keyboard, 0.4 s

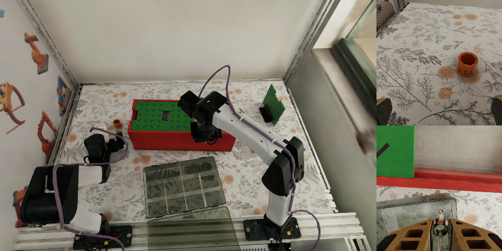R 71 707 401, 6 98 18, 100 -8 6, 13. L -347 814 472, -23 43 87, 97 1 25, 93. Camera 879, 1 84 54, 100 -1 0

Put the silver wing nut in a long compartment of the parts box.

R> a16 f44 s31 k2 q3 x13
